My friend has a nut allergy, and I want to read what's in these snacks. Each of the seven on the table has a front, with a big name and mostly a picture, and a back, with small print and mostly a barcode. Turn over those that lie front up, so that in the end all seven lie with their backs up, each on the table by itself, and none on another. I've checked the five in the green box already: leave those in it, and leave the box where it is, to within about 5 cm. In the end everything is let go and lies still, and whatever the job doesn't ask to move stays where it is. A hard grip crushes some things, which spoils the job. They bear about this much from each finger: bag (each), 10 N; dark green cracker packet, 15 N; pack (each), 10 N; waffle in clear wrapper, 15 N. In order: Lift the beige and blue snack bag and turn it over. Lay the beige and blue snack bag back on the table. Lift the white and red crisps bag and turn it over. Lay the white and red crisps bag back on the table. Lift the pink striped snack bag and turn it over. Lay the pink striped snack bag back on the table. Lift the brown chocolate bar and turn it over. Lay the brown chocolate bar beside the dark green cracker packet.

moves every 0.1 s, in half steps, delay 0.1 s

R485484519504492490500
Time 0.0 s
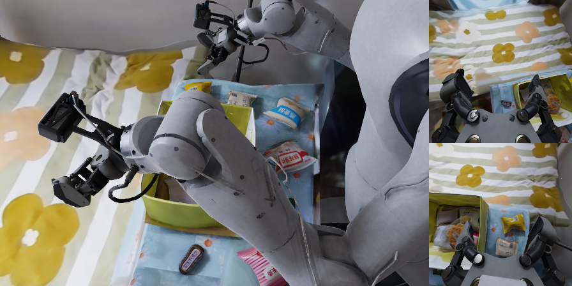C551 R488677467419559502502500600121e608671459 L443639352423559523528500596121e545654311

R473466539507486481500
R470460543509492489500
R509468534509490489500 Le497488472
R550480525508484479500e503476578 Le496484465
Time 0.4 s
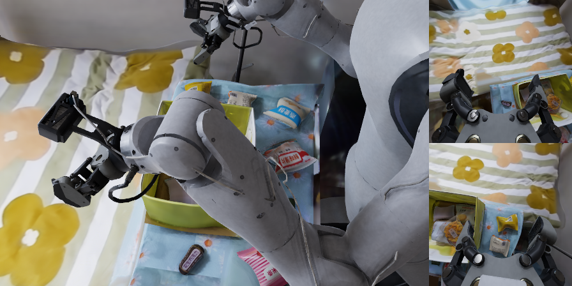C551 R486673473427569497492496600121e599669468 L443640352423559524528499596121e545653310

R546478529510488485500e511470587
R551490521512486484500
R567506507511484479500
R564508503510486480500e545444597 Le496482465
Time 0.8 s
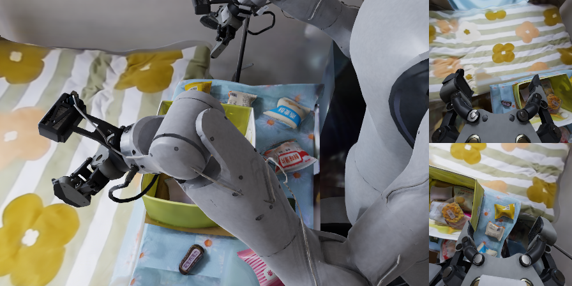C551 R497671475437578493481493598121e603662482 L443640352423559523529500596121e545652306

R567516502513484480500e548432597 Le495478459
R572520498514482478500
R566520497513484480500
R565524491510486480500e530438557
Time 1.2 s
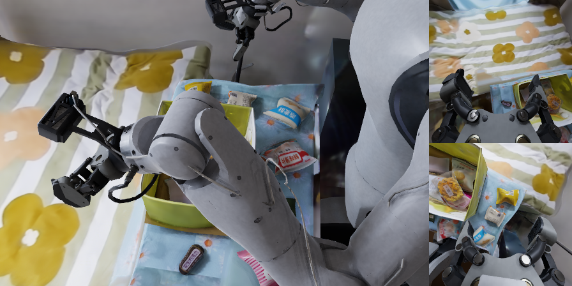C551 R510673474449586493469489595121e610651498 L443639352423559523528500596121e544649302

R569528489510484478500e528432556 Le497480467
R565528491511484479500 Le496476462
R561528489511484479500
R566534483510482478500e508444536
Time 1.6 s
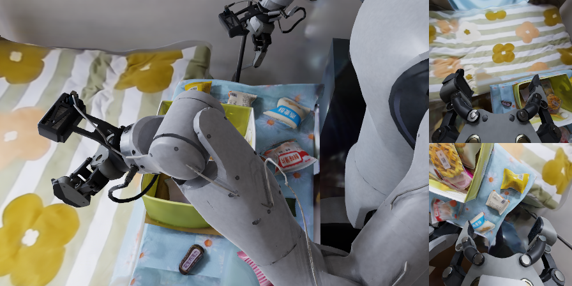C551 R521678472461592494460489591121e614642505 L443639352423559523528500596121e544648299

R561532486510484480500e504442535
R559534485509482482500 Le497480472
R561538479509478482500 Le497476467
R558538480506480483500e497452524
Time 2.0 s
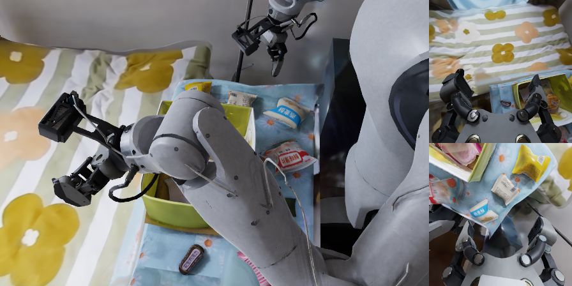C551 R532684469474596496447489584121e615633511 L443639352423559523528500596121e544646297

R554540478505478484500e492444528
R556544483509474487500
R551542480508476488500 Le496480476
R548544476506478487500 Le497478472
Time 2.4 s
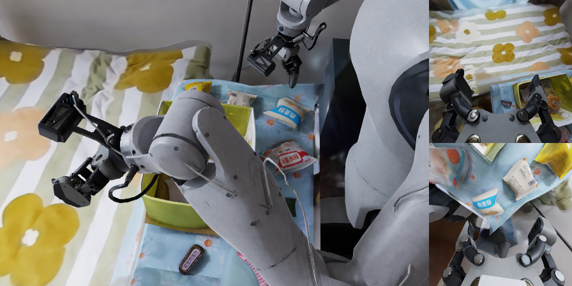C551 R543692465484599497434491574121e614627514 L443640352423559523529500596121e544645295

R542544475503478488500e483502501
R535540475502482489500e479500503
R524528489504486493500
R514526490502488494500
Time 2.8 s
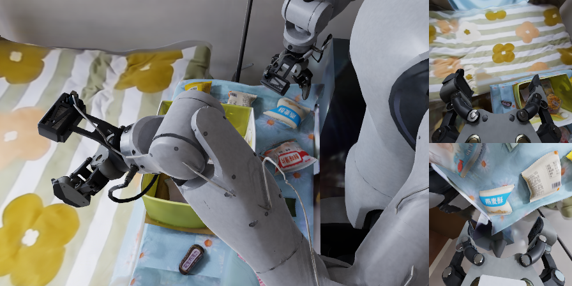C551 R550701461492600499423495564121e612628514 L443639352423559523529500596121e543643292

R509526494502490494500 Le497480479
R506524494502492494500e481506500 Le498478477
R504518493500494496500e479498503
R500514500502494497500
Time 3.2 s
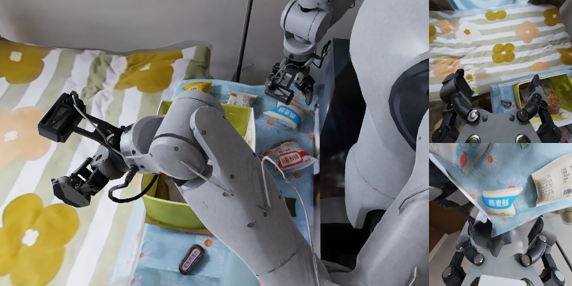C551 R552705459496600499419497559121e611631513 L443639352423559523528500596121e543641290

R500514500
R502514497501496498500
R505514496501494498500e486496503 Le498484485
R503512495e482492505 Le497482482
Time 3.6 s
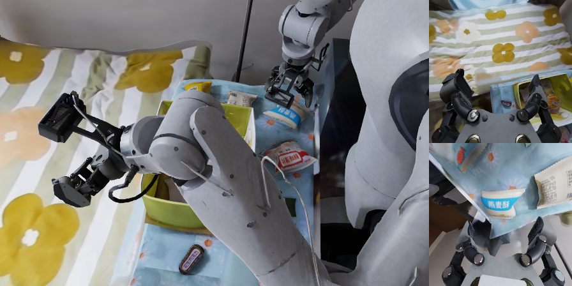C551 R553708459497600500417498556121e609631513 L443640352423559523528500596121e543640290

R499506502
hold
hold
hold
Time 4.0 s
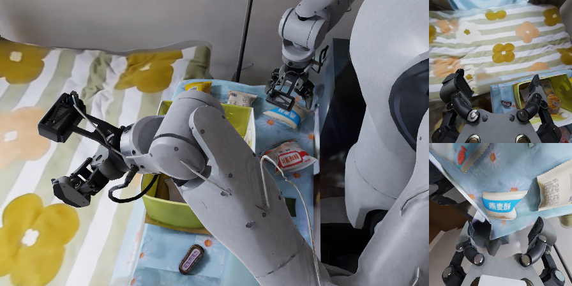C551 R553709459498600500416498555121e607630513 L443639352423559523528500596121e543638288

R504518509
R507538519
R511556516502502497500
R507558507
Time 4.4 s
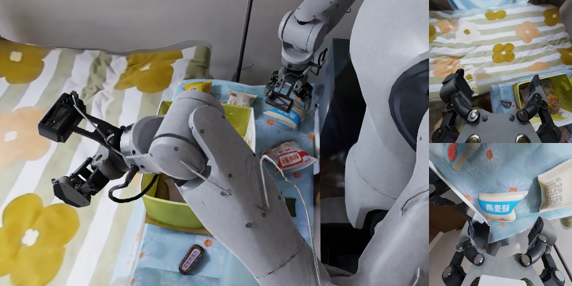C551 R553714461497600501417497555121e608630513 L443640352423559523528500596121e543638288

R505540496
R503534495e492508497
R502532497e490506496
R500530500
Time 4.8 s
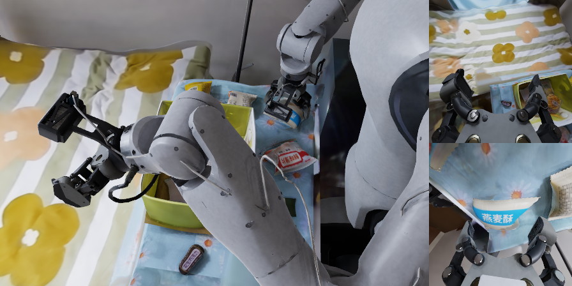C551 R554723461498600501417498556121e607634512 L443640352423559523528500596121e543638288

R500524500
R501514498
R502512497498500499495
R502514497498500499495
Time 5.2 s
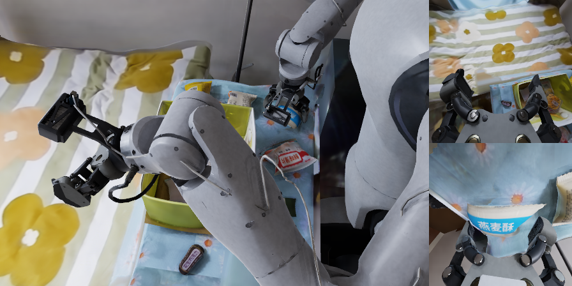C551 R553726461498600501417498556120e607635511 L443640352423559523528500596121e543638288

R503516499500500500495
R501514498500500500495
R502514497498500499495
R502512497500500500495
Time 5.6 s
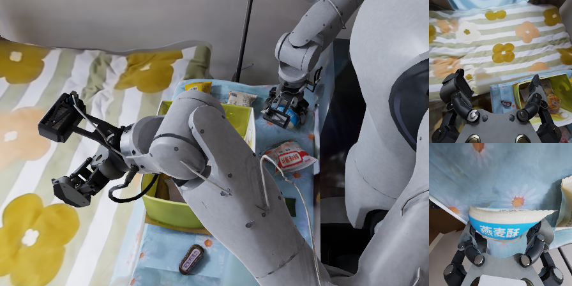C551 R553729461498600501417498556114e607636510 L443640352423559523528500596121e543638288

R503508499501500498495
R504504498498500499495e492496502
R501502498498500499495e492494505
R502500501501500498495
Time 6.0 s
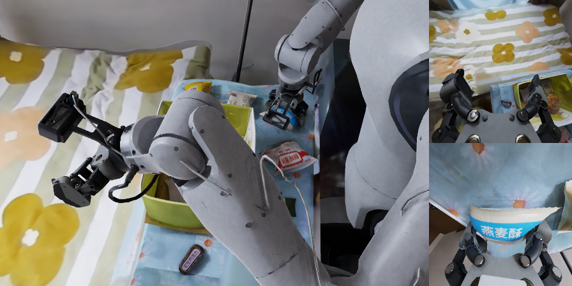C551 R553730461498600500417498556109e606636510 L443640352423559523528500596121e543638288

hold
hold
hold
hold
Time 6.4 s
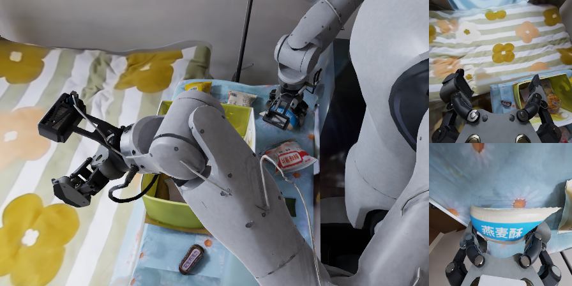C551 R553730461499600501417499556106e606636510 L443640352423559523528500596121e543638288

R501474498497502501500 L516504512502506504462
R501446498494502501500 L532510525504512509462
R496438502483508508500 L545518533504518509473
R493444503472516511500 L548520536504518509492
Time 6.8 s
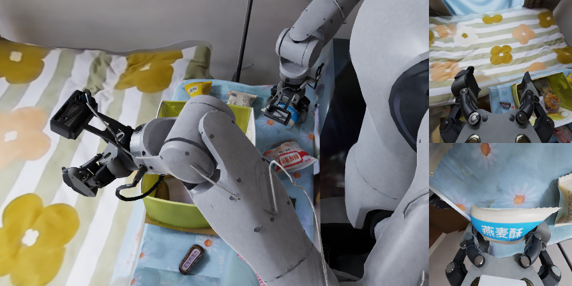C551 R554724460498600495418501558106e607631513 L447640356421555529534500594088e547640286

R497450512471520508500 L552520538504518512500
R494454513471520508500 L556522543506520513500
R490456512470518510500 L556524543507522512500
R490456512471518508500 L557522541505520510500
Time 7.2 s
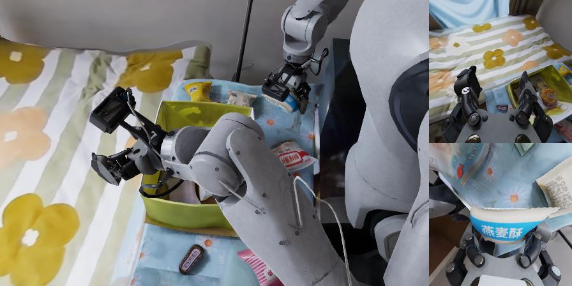C551 R551713459487594470428512568106e610611519 L458643365422544544549500587084e557644282

R488458511471518508500 L555522540505520510500
R486458510471518508500 L556520543504520512500
R488460511470520507500 L554522542504520512500
R486462510470520507500 L556522545504522512500
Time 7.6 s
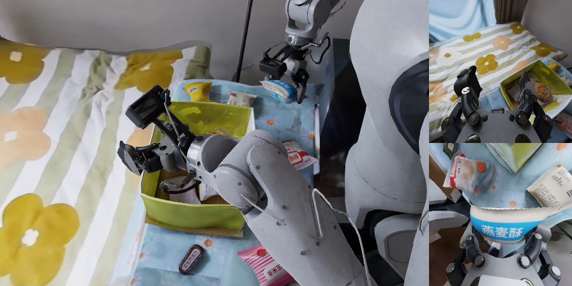C551 R548705458477585453435523573106e611598520 L467645373424536554559502581084e565645280

R485464509470520507500 L558524544505520510500
R482462505469518508500 L558524544505520510500
R480462506469518508500 L556524545504522512500
R480462506469520508500 L555522544504520512500
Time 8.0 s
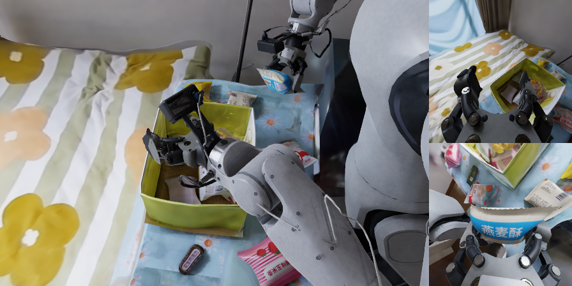C551 R544697458465570438444537574106e611591519 L478648382430526566570505571084e571646279

R478462505469520508500 L555522544505520510500
R479462503467520507500 L554522546507522512500
R477462502467520507500 L552522545507520512500e520514510
R478464500467520507500 L552524545505520510500e517514513
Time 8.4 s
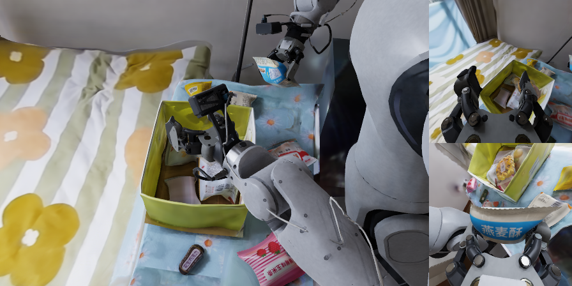C551 R539688459451551429451551571106e611590519 L489651391439516577579510561084e575646279

R477462499469520508500 L553522548505520510500
R477462499467518507500 L551520547504520512500
R475462498466518509500 L552520549504520512500
R474464500466520509500 L550518548504520512500
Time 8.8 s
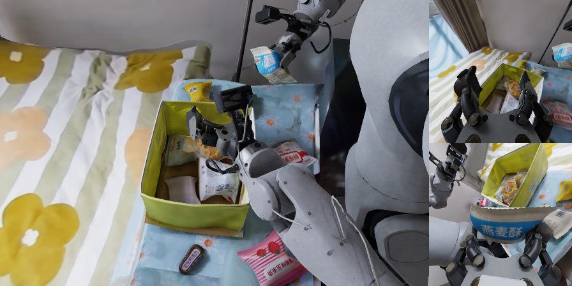C551 R535680459438530427457565563106e612593519 L499654400449508586586516549084e577649281

R475462498466520509500 L549516550506520513500
R475462498466518509500 L548514552506520513500
R476462497466518509500 L548516552507522512500
R475462498466520509500 L545514552506522513500
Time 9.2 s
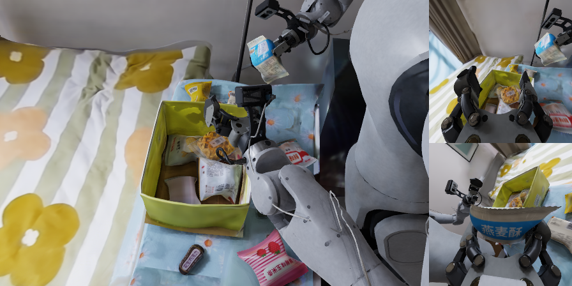C551 R529672459427508432460576552106e612599519 L509657410462499592590522537084e576652285

R473462497464520508500 L542514553504520512500
R474464496464518508500 L544510554506520513500
R474464496466518509500 L542510557506520513500
R476464497466518509500 L536510559504520512500
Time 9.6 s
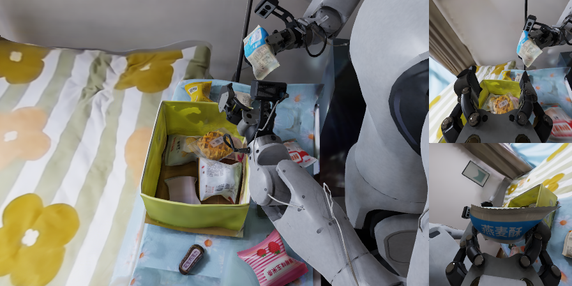C551 R523665459418488444462584538106e612606519 L518659420476492597592530525084e572656291

R486476496478510505500 L520504539503514507500
R487480494481510504500 L512500534503510507500
R484476499478512505500 L512500536504512509500
R484476495477510507500 L514500537502512508500
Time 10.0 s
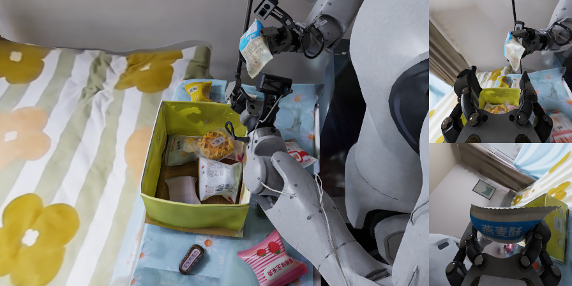C551 R520660459414476455461588527106e611612519 L522660429486488598592535517084e568658297

R490484496487506506500 L507502523501506506500
R492486497489506502500 L504500519502506504500
R491486499489506502500 L503500518501506503500
R490486496488504504500 L502498520501506503500
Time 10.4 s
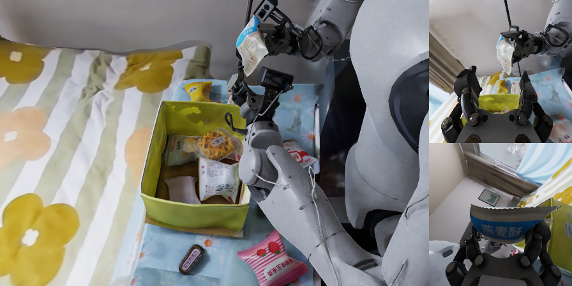C551 R518656459412469464460589520106e611616518 L524660434493486599591539512084e565659302

R492488497491504504500 L503498518501506503500
R493488500492504502500 L502500515501506503500
R493488500492504502500 L503500514502504504500
R492486497491504504500 L503500514501504503500
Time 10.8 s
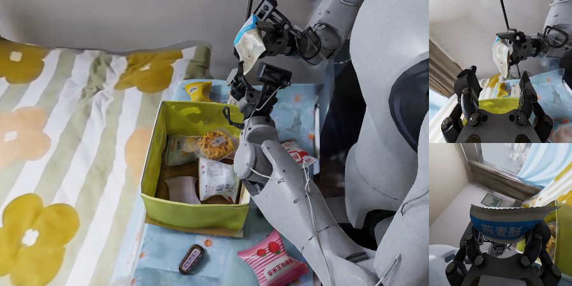C551 R516655459412466468459590516106e611619517 L524659437496485599591541509084e562660305

R492488497492504505500 L501500513
R497492498 L500500507
R499496497 L501502503
hold
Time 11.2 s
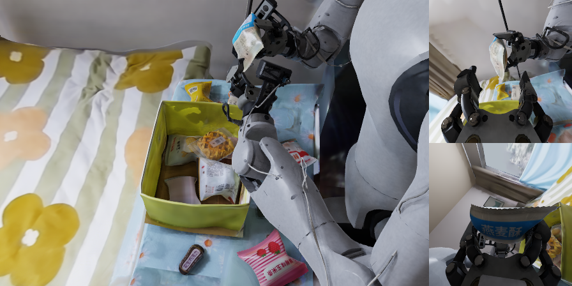C551 R515654459412463471458590513106e611621517 L524659438498485599591541509084e561660307

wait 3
L493496529501500503500
L488490556
L492488547
L496490540
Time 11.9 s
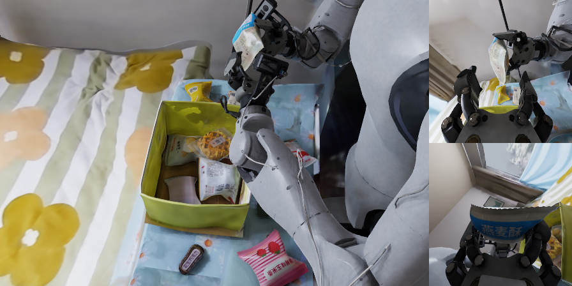C551 R515654459412463471458590513106e611621517 L523658446498485599590542508084e559661313

L498496541
L500490540
L500494533
L499496521
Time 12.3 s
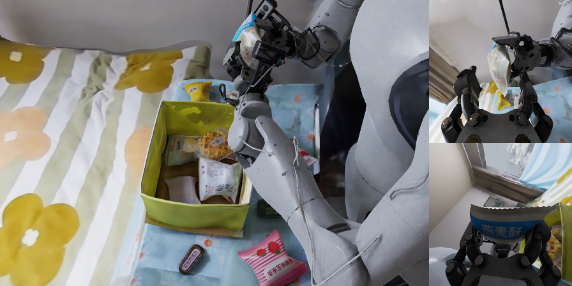C551 R515653459412463471458590513106e611621517 L523657452498485599590542508084e557662318

L499498516500500500495
L499498516500500500495
L501496517500500500495
L499496516500500500495
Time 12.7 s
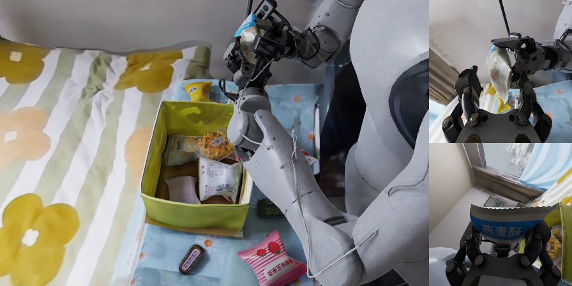C551 R515653459412463471458590513106e611621517 L523657456498485599590542508080e557662322

L498496515502500501495
L499498516502500501495
L500498512500500500495
L501498506500500500495
